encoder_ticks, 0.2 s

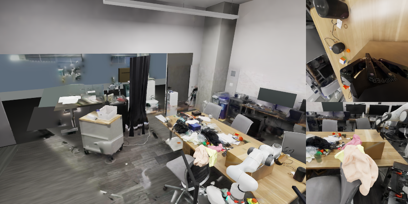R joints -51 59 0 -64 6 152 -83, 563 -689 222, 34 -34 -87, -38 80 -46, 0. Camera -1091 672 1526, 94 10 -33, 11 -99 0
1470,2715,2044,1325,2120,3774,1102,0

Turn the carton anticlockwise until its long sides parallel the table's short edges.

1480,2737,2061,1352,2125,3790,1099,0
